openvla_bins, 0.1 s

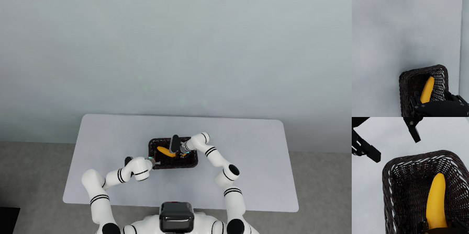R -6 229 1324, -40 37 84, 15 -88 46, 40. L -119 230 1196, 7 4 100, 0 -100 4, 61. Camera 1371, 0 -42 -91

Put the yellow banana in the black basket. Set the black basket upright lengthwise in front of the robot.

128 131 133 128 128 128 0 113 124 129 131 129 128 255
